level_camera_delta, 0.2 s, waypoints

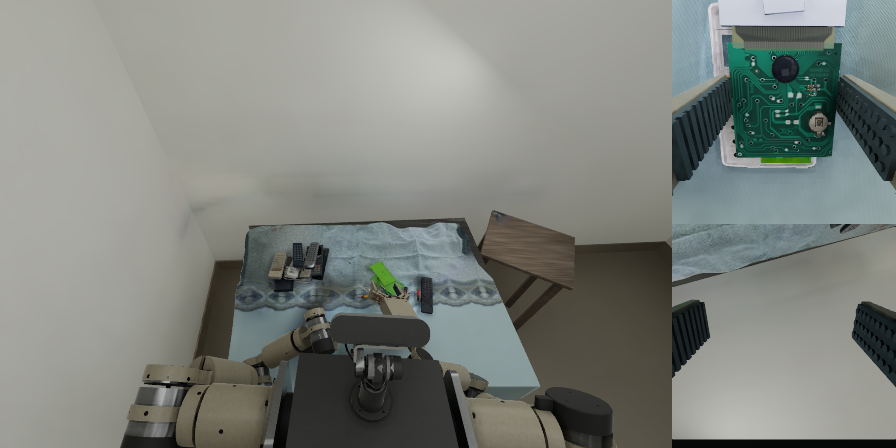R 173 934 553, -18 39 90, -96 -28 -7, 75. L -26 1147 434, 6 99 12, 91 -1 -42, 56. Camera 1183, 1 75 66, 100 -2 0

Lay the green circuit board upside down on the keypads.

R500500500500500500500 L498499497500500500496
